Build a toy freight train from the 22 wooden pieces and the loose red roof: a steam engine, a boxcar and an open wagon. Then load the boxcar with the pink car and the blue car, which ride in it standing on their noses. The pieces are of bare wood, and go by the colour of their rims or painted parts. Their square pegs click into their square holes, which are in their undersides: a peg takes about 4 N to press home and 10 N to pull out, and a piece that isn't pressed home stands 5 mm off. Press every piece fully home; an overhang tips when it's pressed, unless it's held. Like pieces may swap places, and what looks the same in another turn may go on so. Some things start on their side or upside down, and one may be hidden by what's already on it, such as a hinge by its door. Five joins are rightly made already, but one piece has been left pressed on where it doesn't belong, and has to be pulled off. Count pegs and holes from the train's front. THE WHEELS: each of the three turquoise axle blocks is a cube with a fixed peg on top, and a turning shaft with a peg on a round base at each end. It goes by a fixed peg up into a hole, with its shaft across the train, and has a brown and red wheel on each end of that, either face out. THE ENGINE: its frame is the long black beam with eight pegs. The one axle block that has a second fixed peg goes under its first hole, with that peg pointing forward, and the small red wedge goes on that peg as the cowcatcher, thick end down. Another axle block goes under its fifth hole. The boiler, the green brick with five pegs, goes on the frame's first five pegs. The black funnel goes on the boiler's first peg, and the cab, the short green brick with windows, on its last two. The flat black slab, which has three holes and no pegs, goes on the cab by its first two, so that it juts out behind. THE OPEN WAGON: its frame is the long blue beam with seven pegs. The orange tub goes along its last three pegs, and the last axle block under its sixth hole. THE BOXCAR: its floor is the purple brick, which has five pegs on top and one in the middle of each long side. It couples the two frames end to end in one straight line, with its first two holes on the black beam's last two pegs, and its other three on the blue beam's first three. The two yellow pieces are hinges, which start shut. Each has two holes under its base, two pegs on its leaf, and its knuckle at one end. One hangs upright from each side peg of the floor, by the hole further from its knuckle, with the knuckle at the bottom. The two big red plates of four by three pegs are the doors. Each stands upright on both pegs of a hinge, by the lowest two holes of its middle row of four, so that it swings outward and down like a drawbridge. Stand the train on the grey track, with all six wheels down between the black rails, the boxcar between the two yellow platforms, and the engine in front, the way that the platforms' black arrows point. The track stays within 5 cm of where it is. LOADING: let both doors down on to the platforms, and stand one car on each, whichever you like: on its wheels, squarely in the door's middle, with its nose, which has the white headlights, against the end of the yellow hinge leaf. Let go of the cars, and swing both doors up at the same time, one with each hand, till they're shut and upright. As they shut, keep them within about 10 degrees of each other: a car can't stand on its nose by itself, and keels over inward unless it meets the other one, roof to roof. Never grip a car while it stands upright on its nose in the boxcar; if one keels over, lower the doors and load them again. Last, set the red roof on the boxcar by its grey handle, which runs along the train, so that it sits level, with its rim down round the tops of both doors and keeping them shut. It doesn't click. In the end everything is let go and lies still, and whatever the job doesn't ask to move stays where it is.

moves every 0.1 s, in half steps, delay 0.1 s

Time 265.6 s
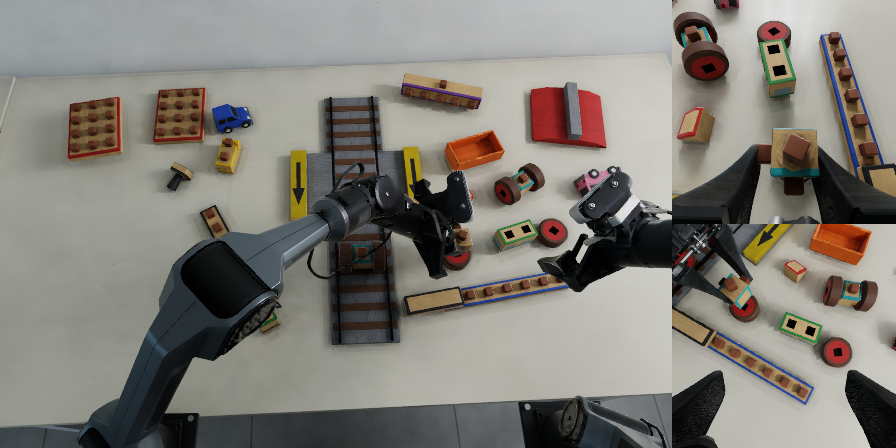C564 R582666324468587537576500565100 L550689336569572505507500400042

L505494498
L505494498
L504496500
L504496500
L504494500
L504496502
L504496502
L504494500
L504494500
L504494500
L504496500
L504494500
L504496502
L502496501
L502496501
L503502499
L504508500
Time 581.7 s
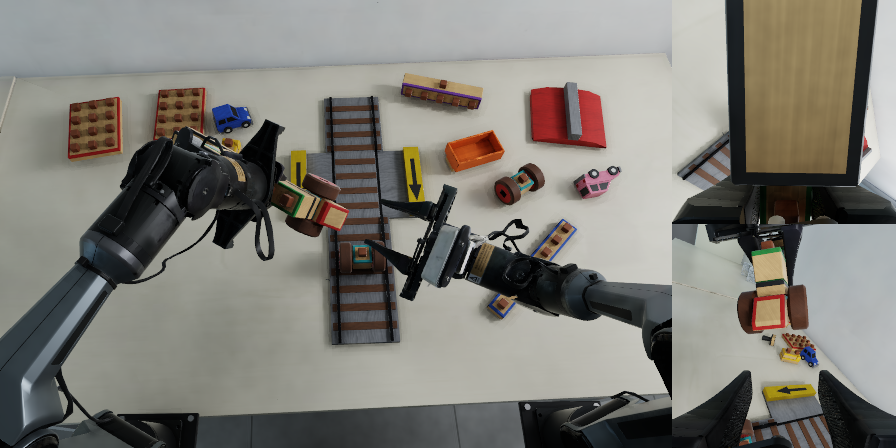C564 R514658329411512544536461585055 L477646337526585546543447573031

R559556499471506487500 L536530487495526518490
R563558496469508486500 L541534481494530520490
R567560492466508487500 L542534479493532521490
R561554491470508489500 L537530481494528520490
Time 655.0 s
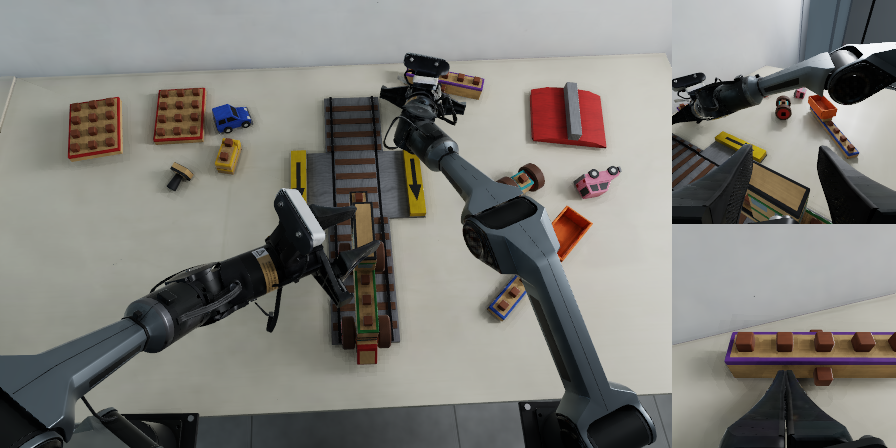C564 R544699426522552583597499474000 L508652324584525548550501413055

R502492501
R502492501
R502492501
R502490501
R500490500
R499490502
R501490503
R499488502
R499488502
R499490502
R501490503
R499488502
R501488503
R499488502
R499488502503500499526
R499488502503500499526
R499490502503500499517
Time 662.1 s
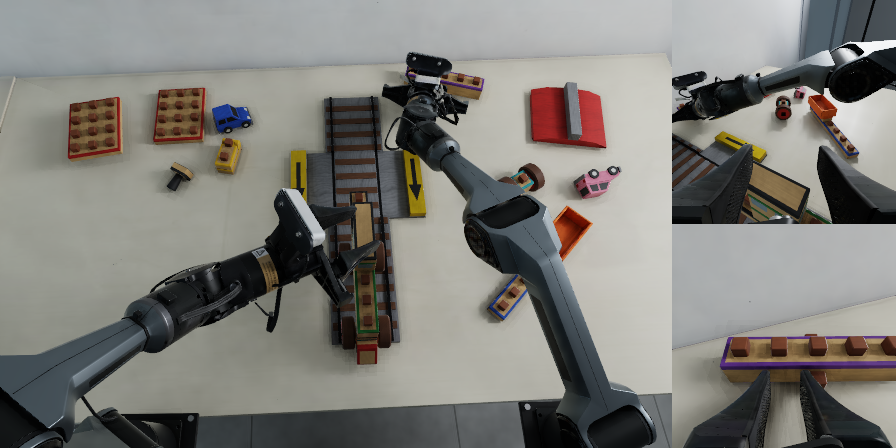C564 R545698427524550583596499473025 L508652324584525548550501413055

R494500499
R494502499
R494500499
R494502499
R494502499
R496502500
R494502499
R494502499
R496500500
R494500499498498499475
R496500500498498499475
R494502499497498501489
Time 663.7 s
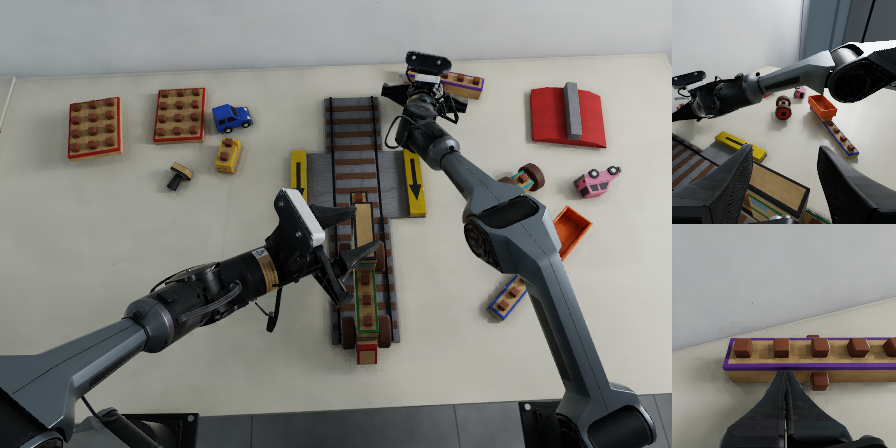C564 R545698427523550583596500474000 L508652324584525548550501413055

R496502498
R496502498
R496502498
R496502498
R496504498
R496502498
R496502498
R496502498
R496502498
R496502498
R496502498
R496502498
R496502498500498500526
R498502499500500500526
R498502499500500500517
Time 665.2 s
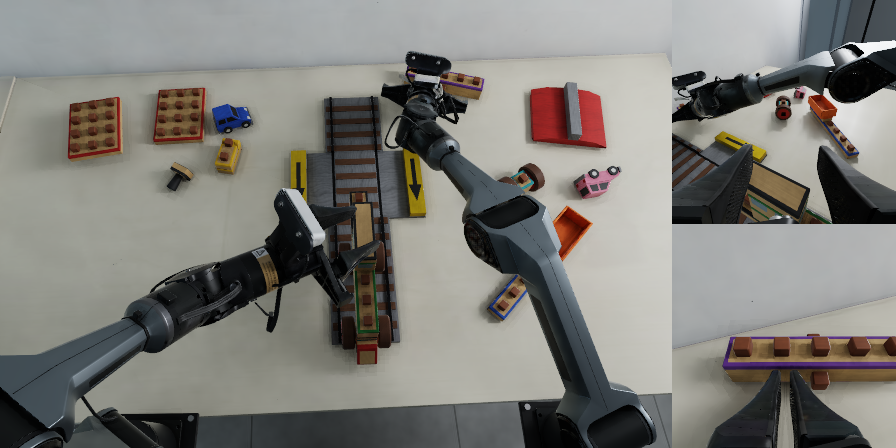C564 R545698427523551583596499474024 L508652324584525548550501413055

hold
hold
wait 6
R498460481
R499420463
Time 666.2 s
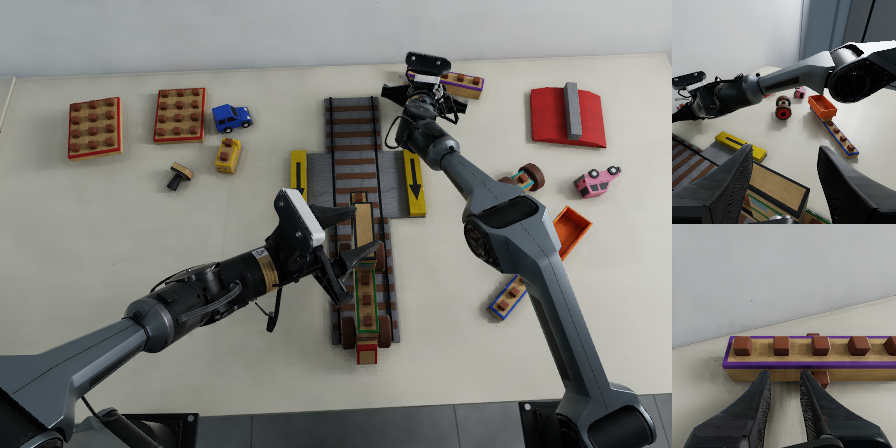C564 R545698426523551583596498474025 L508652324584525548550501413055

R536400474
R570390496
R574418509
R572452513
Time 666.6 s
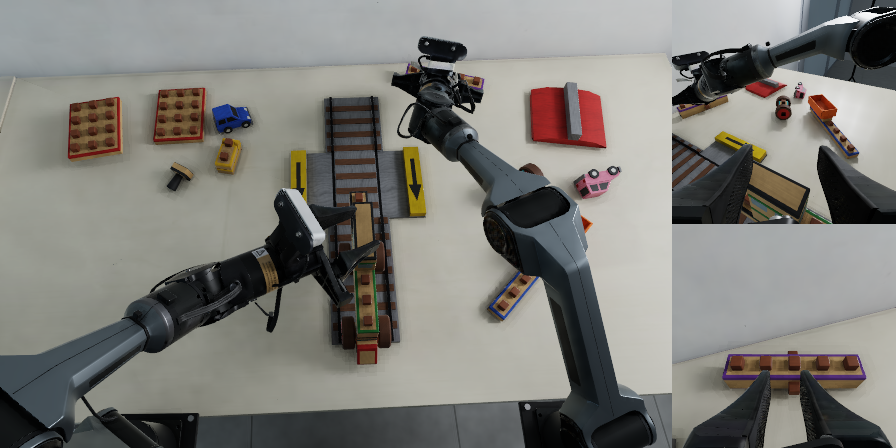C564 R554681424523550583596499473025 L508652324584525548550501413055

R553476507
R532486503
R517488502
R509494505
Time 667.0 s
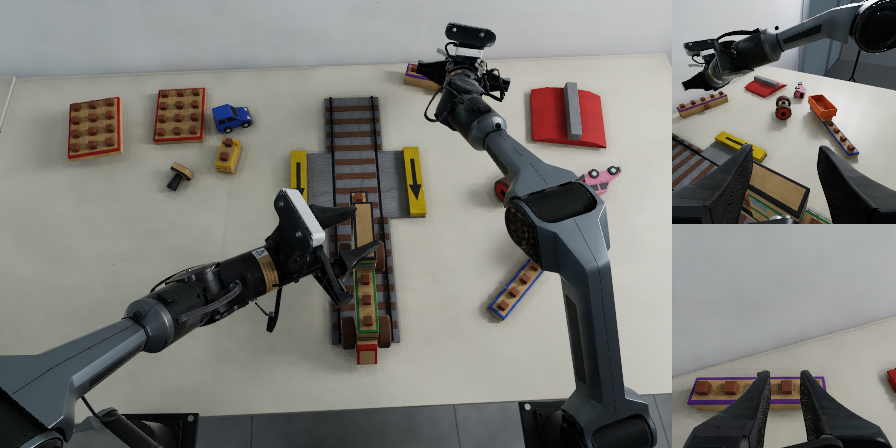C564 R560680425524551583596499473025 L508652324584525548550501413055

R506500505
R503504506
R503510508
R503514511
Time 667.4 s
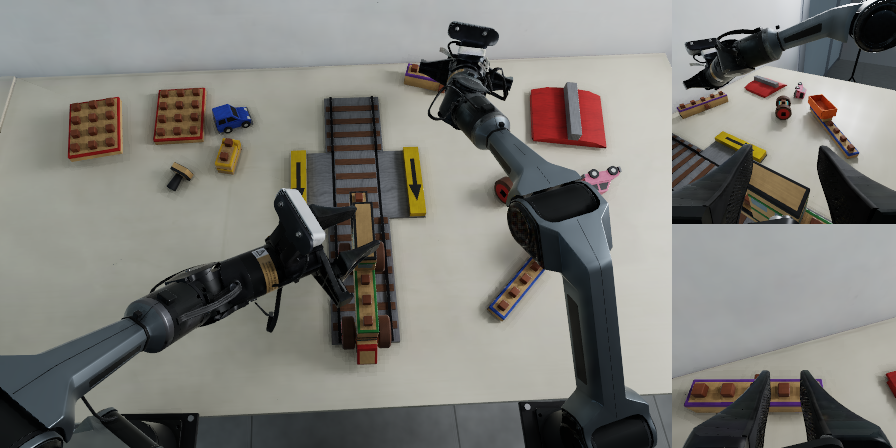C564 R560681425523551583596499474025 L508652324584525548550501413055

R505516512
R504508509
R503502506
R502498505
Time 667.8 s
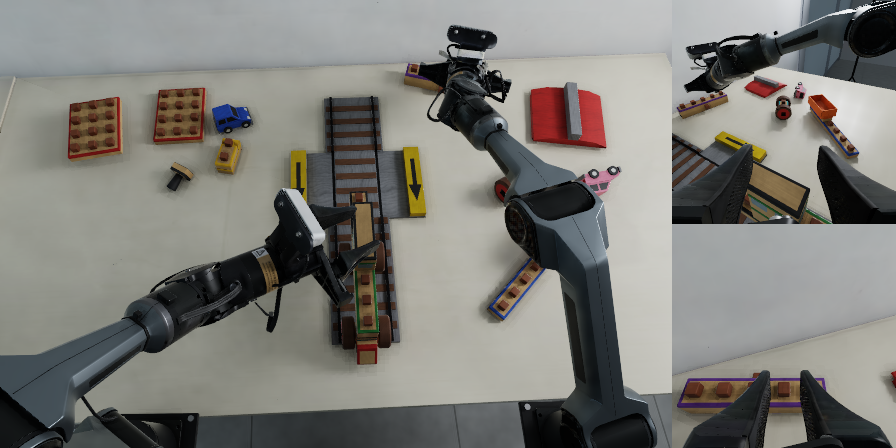C564 R561683426523551583596499474025 L508652324584525548550501413055

R503496504
R503498504
R503498504
R503498504
R503498504
R503498504
R503498504
R503498504
R503498504
hold
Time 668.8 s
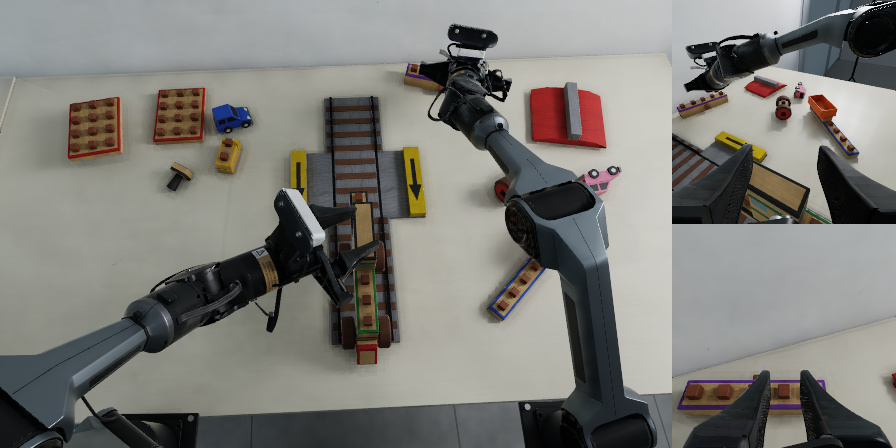C564 R561682427523551583596499474025 L508652324584525548550501413055

hold
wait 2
R501518507
R503530513
R503536515
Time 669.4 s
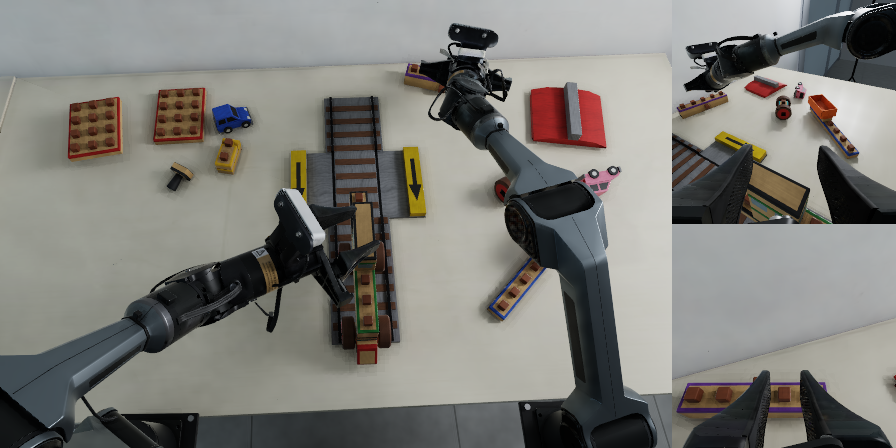C564 R561685428523551583597500474025 L508652324584525548550501413055

R504526509
R504518509
R502514510
R502512510
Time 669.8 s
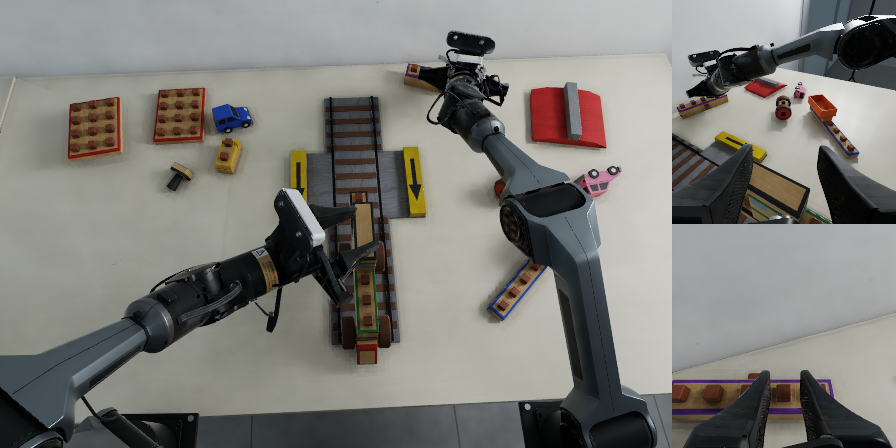C564 R562689429523551583596500474025 L508652324584525548550501413055

R503514508
R503514508
R503514508
R503512508
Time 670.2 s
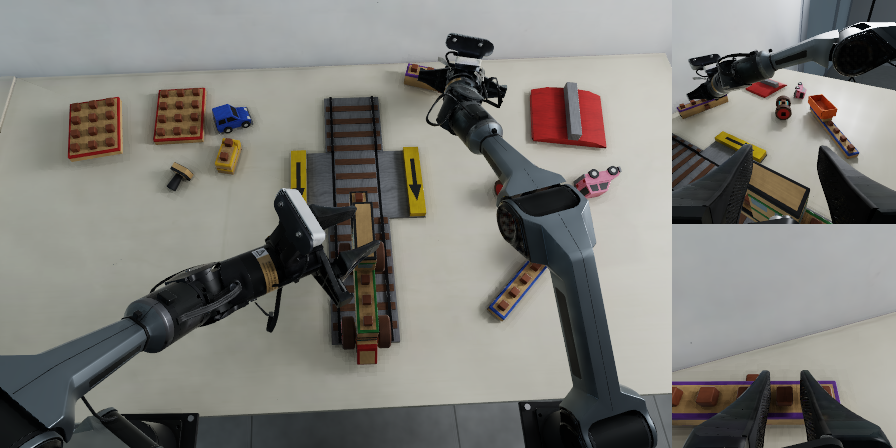C564 R562692431523551583596500474025 L508652324584525548550501413055

R502508505
hold
hold
hold
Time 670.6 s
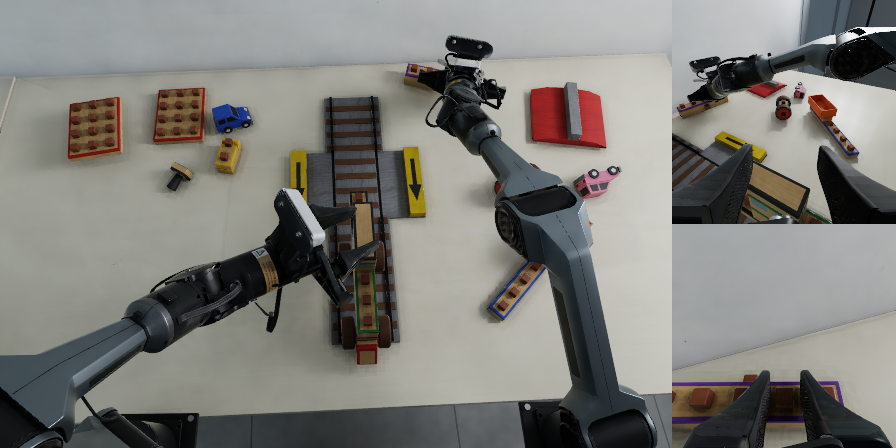C564 R562693431523551583596500474025 L508652324584525548550501413055

hold
R499494502
R499490502
R499492502
hold
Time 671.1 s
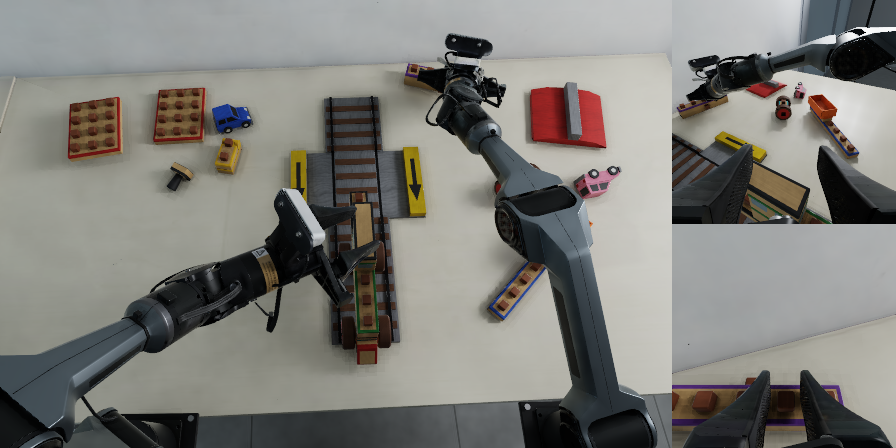C564 R562692432522550583597499475025 L508652324584525548550501413055

hold
hold
R502502496
R504502497
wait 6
R501500498500500500475
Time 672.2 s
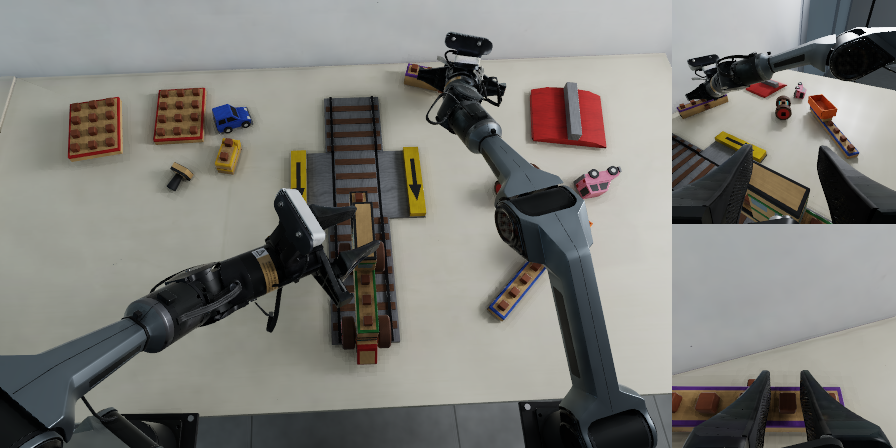C564 R562692432522551583597500475025 L508652324584525548550501413055

R501500498500498500475
R500498500500498500489
hold
hold
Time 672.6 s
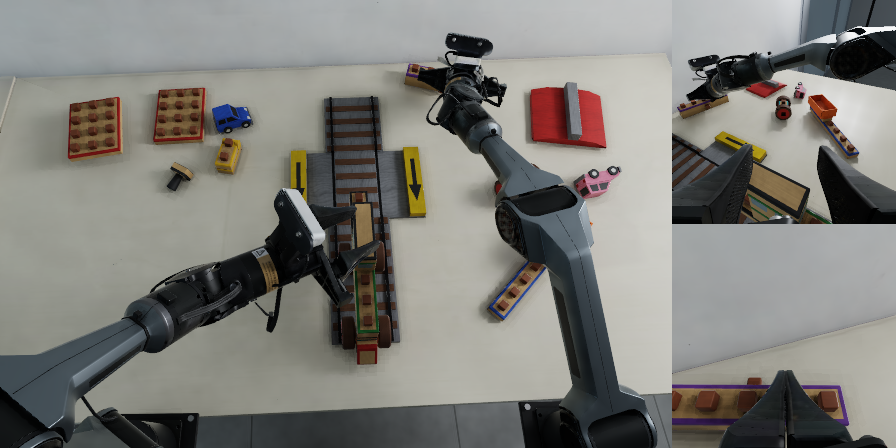C564 R562692432522551583597499475000 L508652324584525548550501413055

hold
hold
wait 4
R500500500500500500526
R500500500500500500526
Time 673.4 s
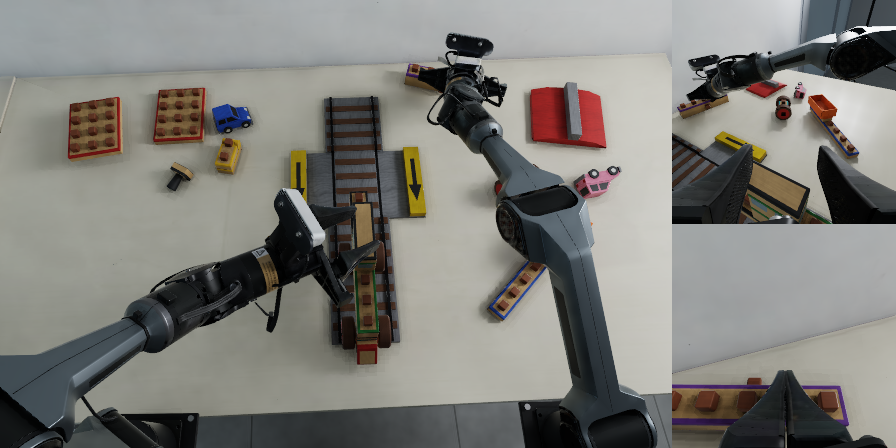C564 R562692432522551583597499475016 L508652324584525548550501413055

R498500499500500500517
R496498500
R496496500
R496496500
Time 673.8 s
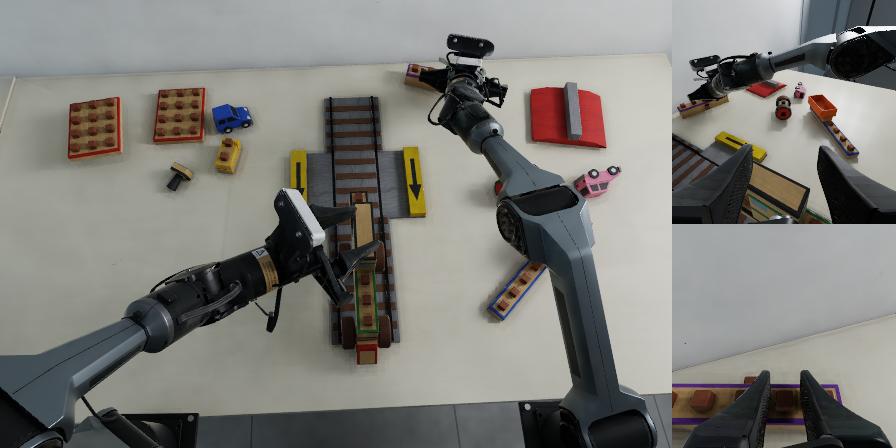C564 R563693432522551583597499474025 L508652324584525548550501413055

R495496502
R495494502
R495492502
R495492502
R495494502
R495494502
R496492503
R495492502
R495494502
R495494502
R495492502
R495492502
R495492502
R495492502
R494498499
R494502495
R492504494
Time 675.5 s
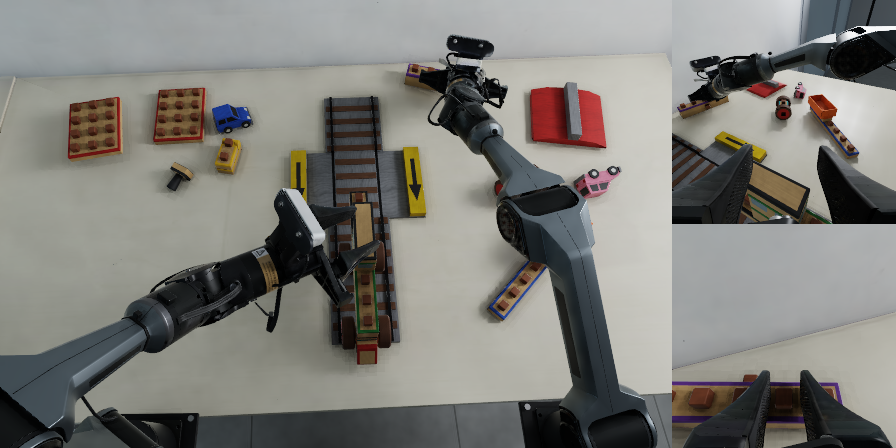C564 R563694431523552582597499474025 L508652324584525548550501413055

R490500497
R488494501
R488492501
R488492501
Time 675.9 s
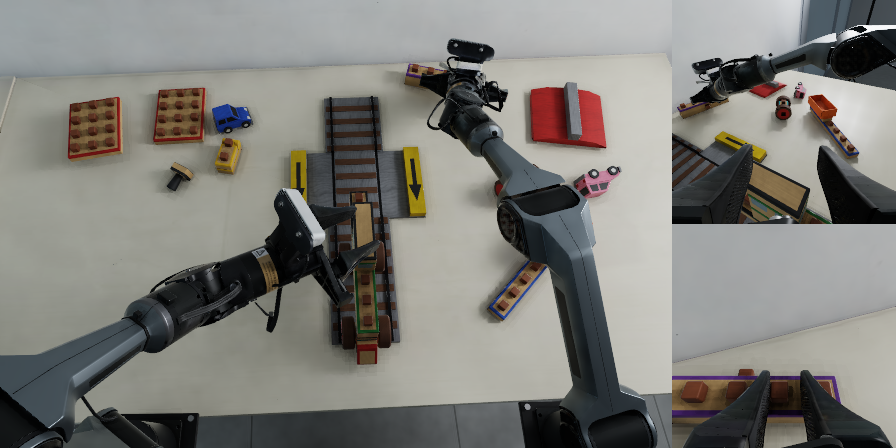C564 R563695430523552582597499474025 L508652324584525548550501413055

R488492501
R488492501
R488492501
R488492501
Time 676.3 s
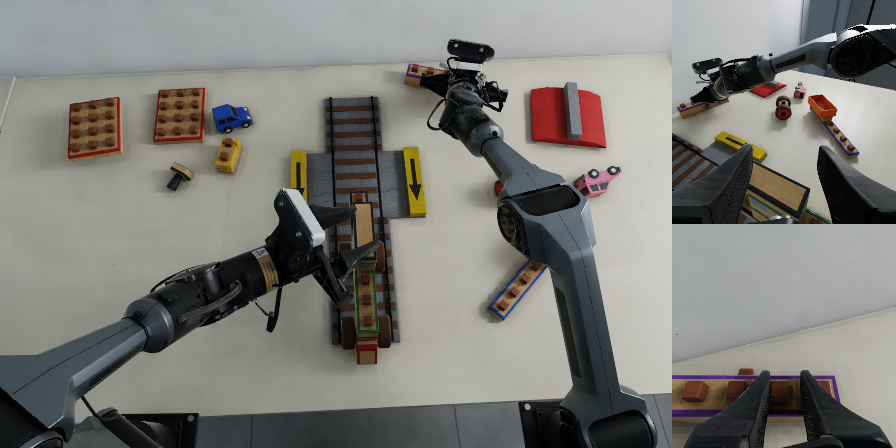C564 R563695430523552582597499474025 L508652324584525548550501413055

R487492503
R487492503
R487492503
R487492503
R487492503
R490492502
R494492503
R495494502
R495494502
R495494502
R495494502
R495494502
R495494502
R495494502
R495494502
R496496500
R497498501
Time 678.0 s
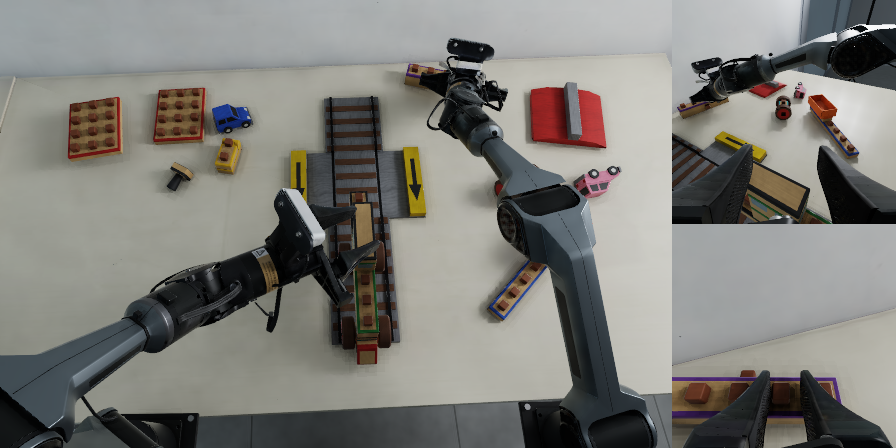C564 R563694430523551583597499474025 L508652324584525548550501413055

hold
hold
hold
R500498500500500500475
R500498500500500500475
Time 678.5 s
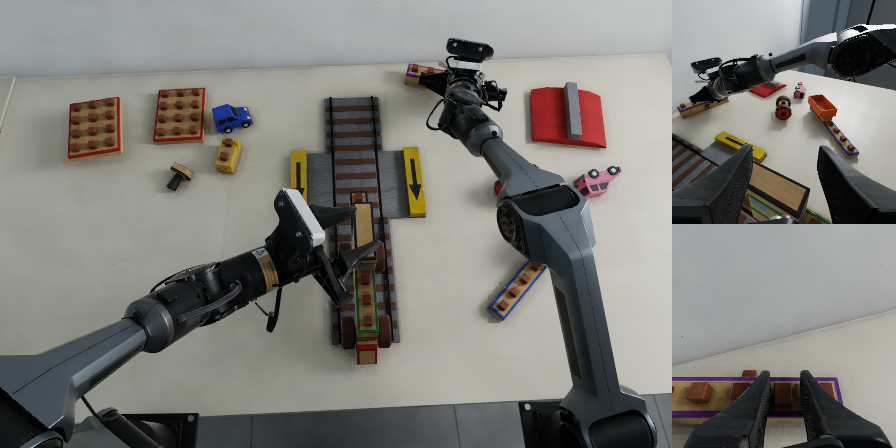C564 R563694431522551583597499474013 L508652324584525548550501413055

R500498500500500500488
R500500500500502500488
R500498500500502500488
hold
hold
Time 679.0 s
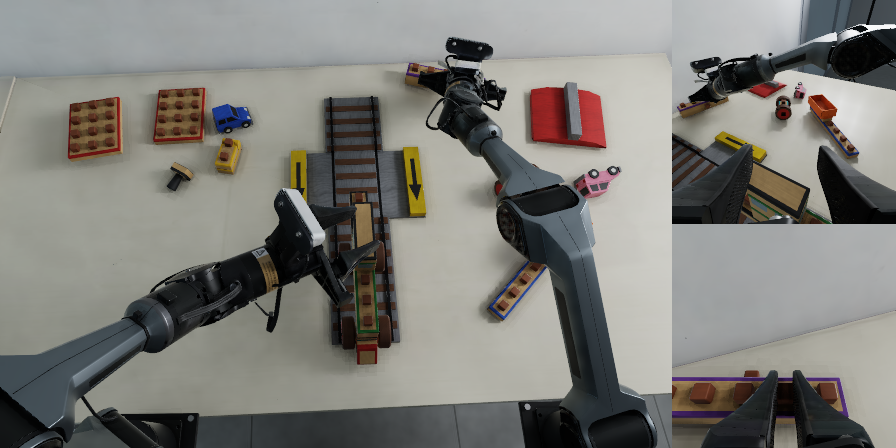C564 R562693431522551583597500475013 L508652324584525548550501413055

R503504499
R505504498
R503504499
R503504499
R505504498
R503504499
R503504499
R503504499
R503504499
R504504497
R503504499
R508458497501498498490
R513412497502494496490
R519392490503480490490
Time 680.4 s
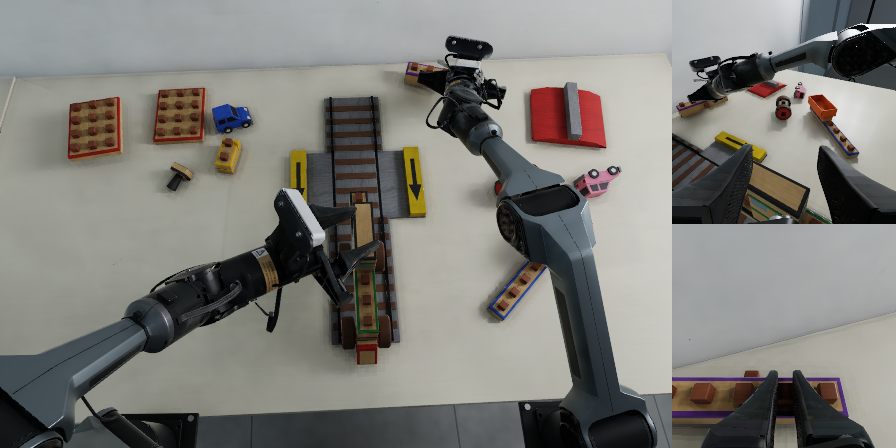C564 R561689430521551584597499476013 L508652324584525548550501413055

R526390484505468482490
R533416472504462479490
R532442460502458479490
R523460447501456480490
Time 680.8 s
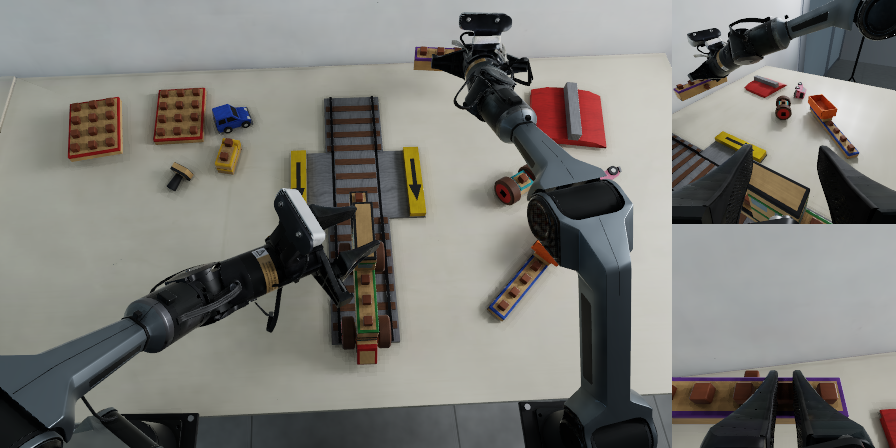C564 R565672425507547588599490498013 L508652324584525548550501413055

R514468438499454479490
R507478425500454482490
R503486416498452483490
R502492440498466490490
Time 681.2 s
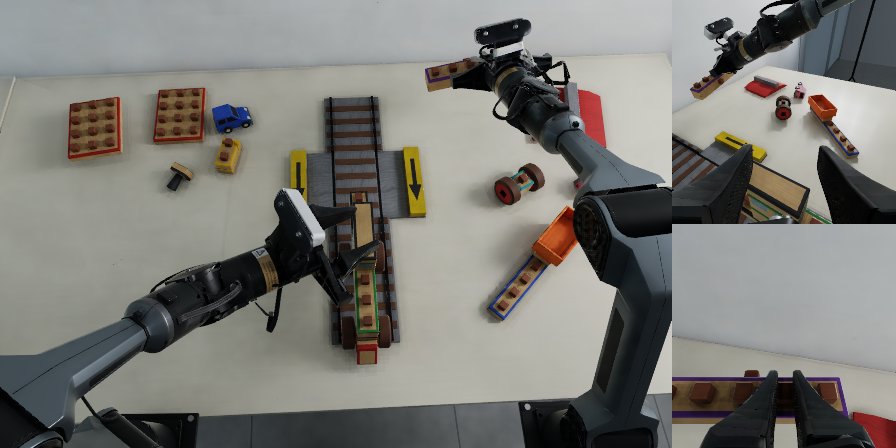C564 R566668414489549587595481523013 L508652324584525548550501413055

R500500439497470492490
R496506428497470494490
R496510428497470494490
R494512425496470495490
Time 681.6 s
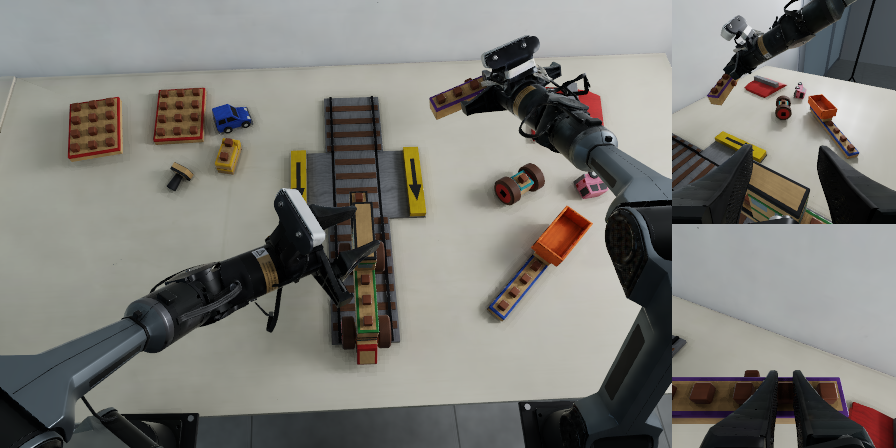C564 R565668404478551583590478537013 L508652324584525548550501413055

R491516421495470497490
R489518413495468497490
R493514440496478498490
R494514438497480501490
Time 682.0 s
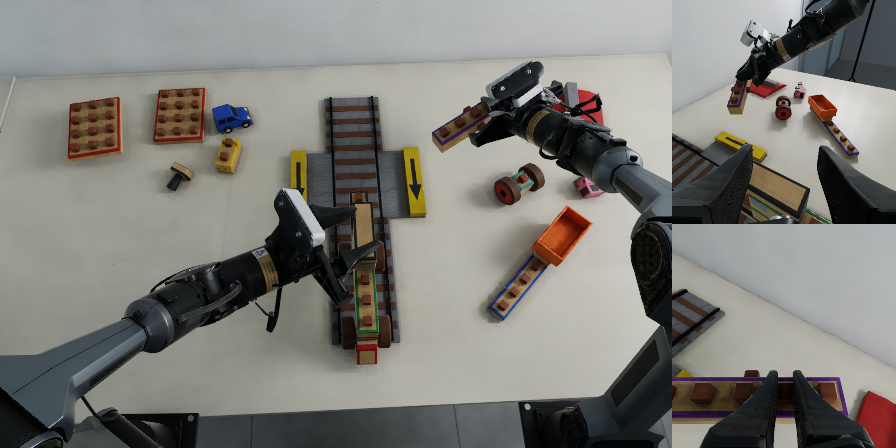C564 R563670392465553577582478552013 L508652324584525548550501413055

R491516430496478503490
R488518415495474502490
R490514436495480502490
R487514435495480504490
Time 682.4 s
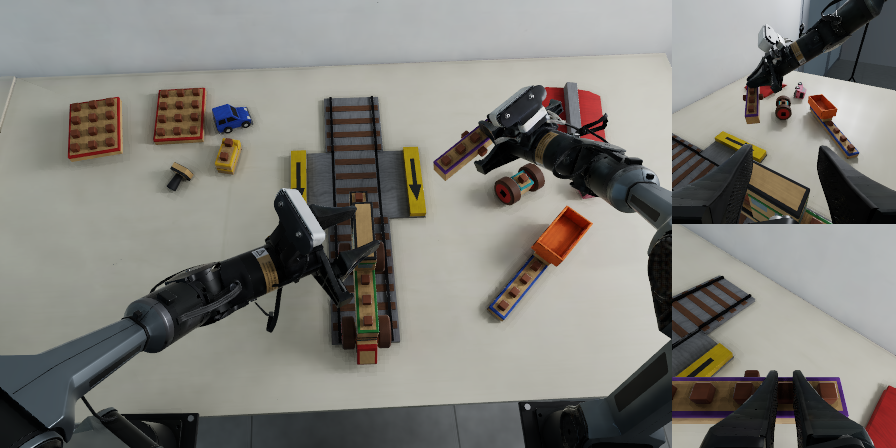C564 R561672380455555571575480563013 L508652324584525548550501413055

R486516427495480506490
R482520412494476508490
R487516435495482506490
R485514434495482506490
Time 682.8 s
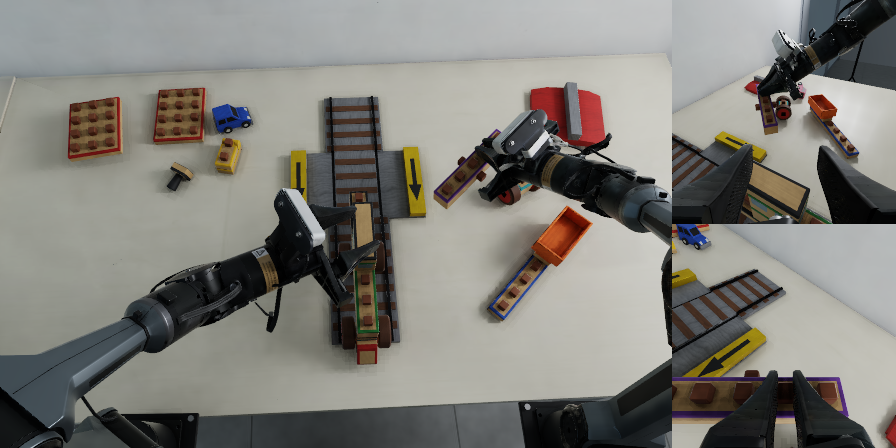C564 R558675369447556564568483571013 L508652324584525548550501413055

R484512426494482508490
R480514413493480510490
R483512433494484508490
R481510432495484509490
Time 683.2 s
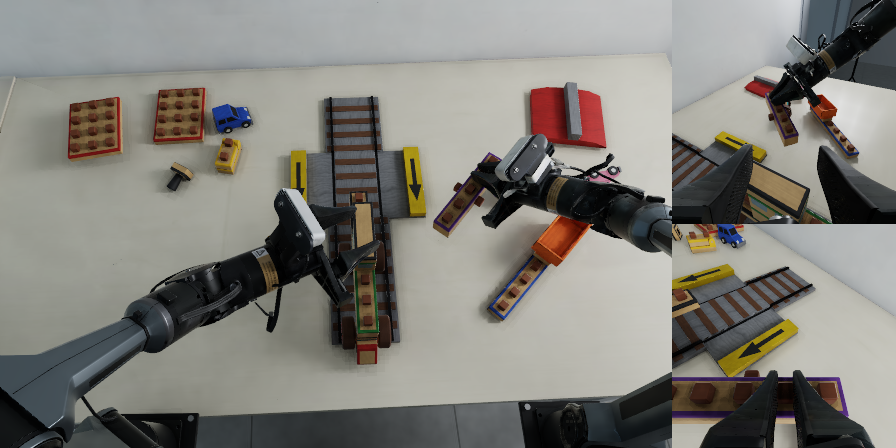C564 R555676358439556557561487578013 L508652324584525548550501413055

R480510425494482511490
R478512412493480514490
R481508432494484511490
R481512432494486512490
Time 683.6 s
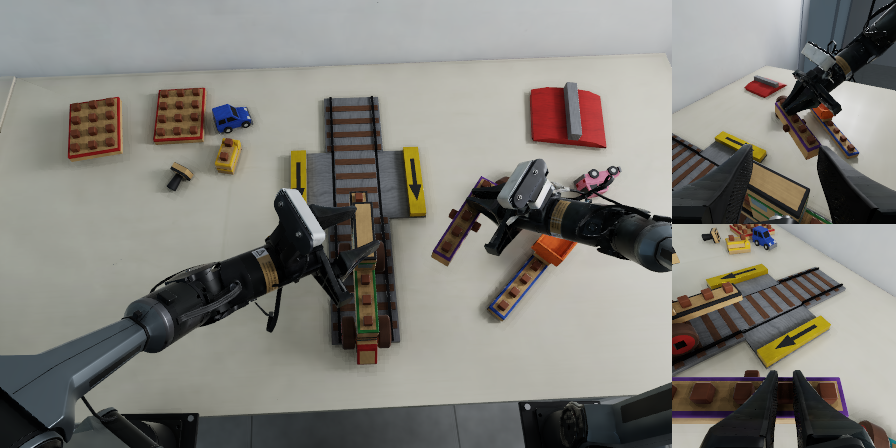C564 R552678346431554548553493584013 L508652324584525548550501413055

R479516426493486514490
R475520413492484516490
R480512434495486513490
R488526462497492510490
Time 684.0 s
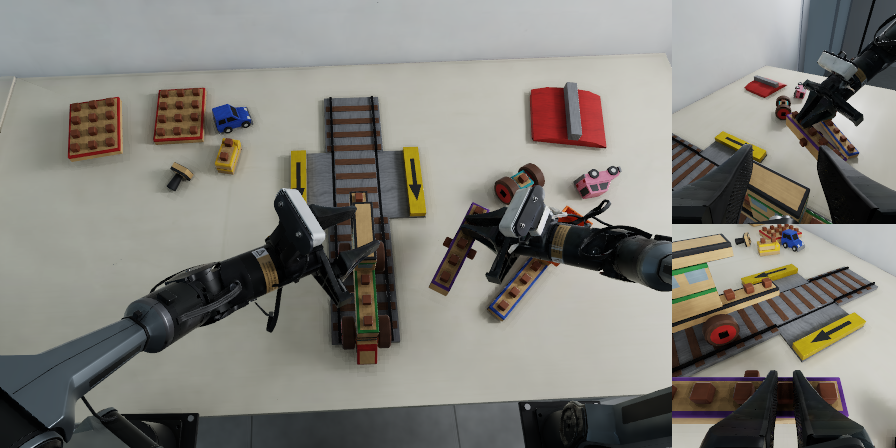C564 R549680335424551541546497589013 L508652324584525548550501413055

R497540485499498506490
R498550490497502505490
R499548493496504507490
R501538494496504507490
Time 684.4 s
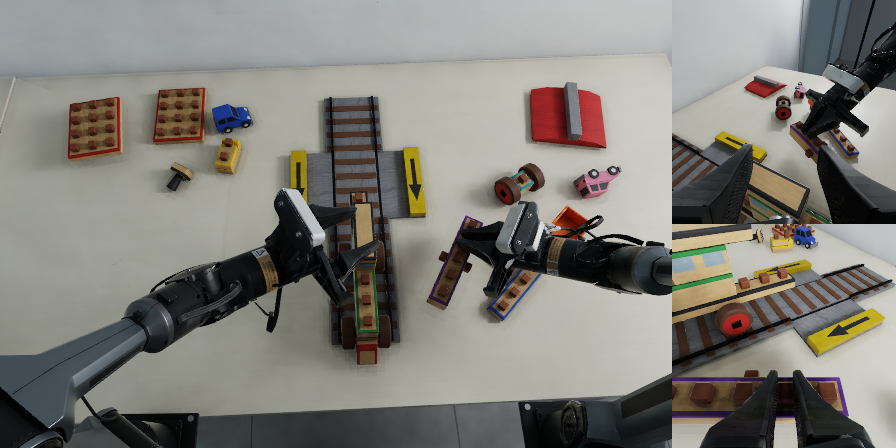C564 R548686334424551540545497589013 L508652324584525548550501413055

R501530494496502507490
R499524493495502506490
R497522492495502506490
R499522493495504506490
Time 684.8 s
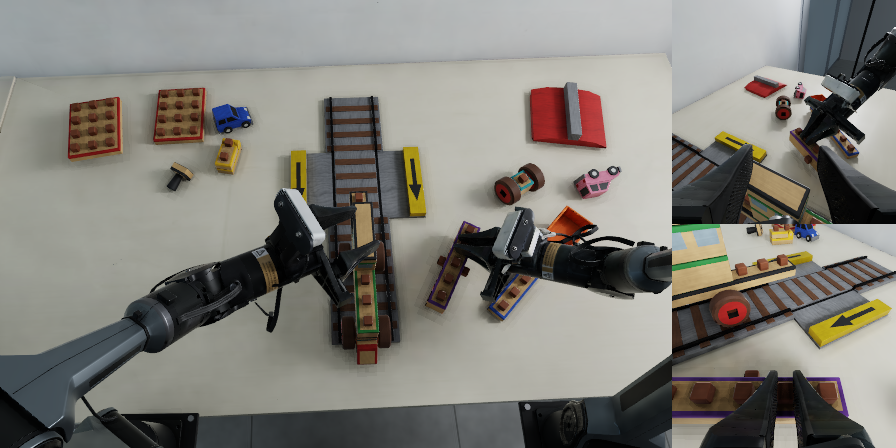C564 R549690334424551540545497589013 L508652324584525548550501413055

R497522492496504507490
R497522492496504507490
R497516492496502507490
R497510492495502506490
